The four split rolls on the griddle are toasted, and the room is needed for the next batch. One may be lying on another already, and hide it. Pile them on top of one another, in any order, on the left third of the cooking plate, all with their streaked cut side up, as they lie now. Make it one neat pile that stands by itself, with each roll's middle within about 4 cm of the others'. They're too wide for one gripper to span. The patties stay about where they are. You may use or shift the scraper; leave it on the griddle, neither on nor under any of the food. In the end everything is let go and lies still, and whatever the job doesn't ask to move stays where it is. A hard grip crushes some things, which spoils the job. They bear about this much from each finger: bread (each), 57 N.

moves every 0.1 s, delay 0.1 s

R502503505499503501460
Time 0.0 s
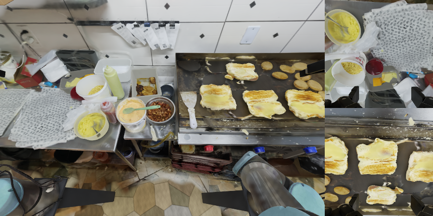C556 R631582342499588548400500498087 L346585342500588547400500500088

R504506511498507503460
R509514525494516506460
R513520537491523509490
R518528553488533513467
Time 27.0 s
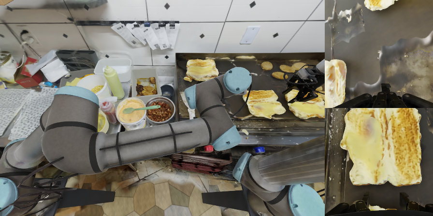C556 R661638359491600500498500600055 L567637363515586549498550413000

R498537500500503500500 L502508500
R496535500500503500500 L502511500
R490526500 L503515500
R485517500 L504516500
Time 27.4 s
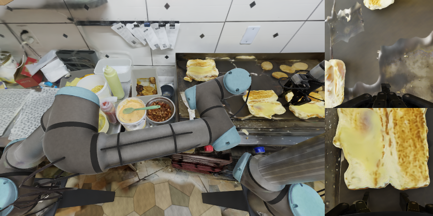C556 R661646359491600500501500600055 L567639363515586549498550413000

R473510501500502500500 L504518500
R464506501500503500500 L504519500500499500500
R450502501500504500500 L503518500
R440501501500504500500 L503517500
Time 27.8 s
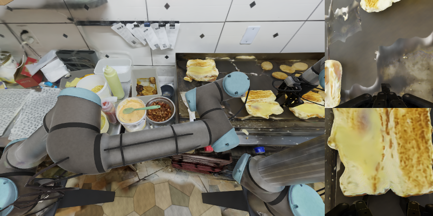C556 R654649359491600500503500600055 L568643363515586549499550413000

R433501501500504500500 L503515500
R428501500500504500500 L503513500
R428501500500504500500 L503511499
R429501500500504500500 L503510499
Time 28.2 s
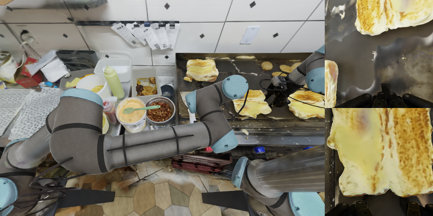C556 R638649359491600500506500600055 L569646364515586549499550413000

R439501500500504500500 L504508499
R449500500500503500500 L504506499
R462500500 L505504499
R471500501 L505502499
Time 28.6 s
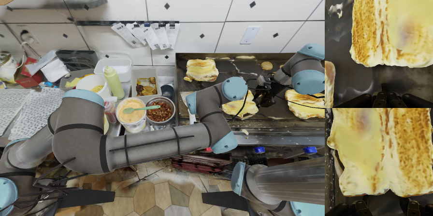C556 R623649359491600500509501600055 L569647364514586549499550413000

R480500501 L505502498
R486500501 L505502498
R491500501 L505501498
R493500501 L505501498
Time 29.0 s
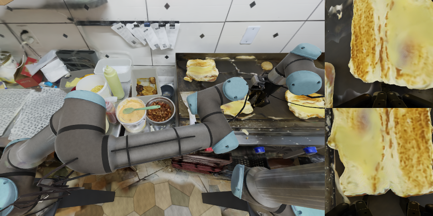C556 R619649359491600500509501600055 L570648364514586549499550413000

R495500501 L505501498
R496500501 L504501498
R497500500 L503501498
R498500500 L503501498
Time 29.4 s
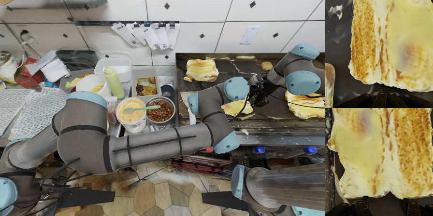C556 R619649359492600500509501600055 L571647364514586549499550413000

L502501497
L502501497
L502501497
L502501497
R498498501 L503499497
R497495501 L503496497
R496488502 L503488498
R496481503 L502481499
